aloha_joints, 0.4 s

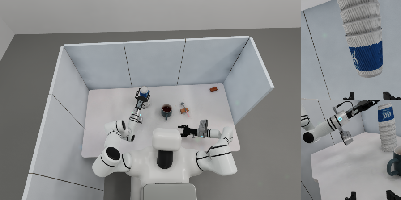R joints 17 119 -36 -44 -124 -102 70, 288 -139 82, 26 88 -40, 89 -38 -25, 62. L joints -60 -114 39 -51 31 96 -159, 517 99 258, 91 -33 24, 29 94 21, 62. Camera -159 49 1299, 50 1 -86, -2 -100 -2
[-1.045, -1.982, 0.677, -0.883, 0.538, 1.683, -2.777, 1.00, 0.293, 2.084, -0.631, -0.775, -2.162, -1.784, 1.229, 1.00]

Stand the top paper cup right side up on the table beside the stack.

[-1.107, -1.971, 0.657, -0.991, 0.426, 1.692, -2.925, 1.00, 0.293, 2.084, -0.631, -0.775, -2.162, -1.784, 1.229, 1.00]
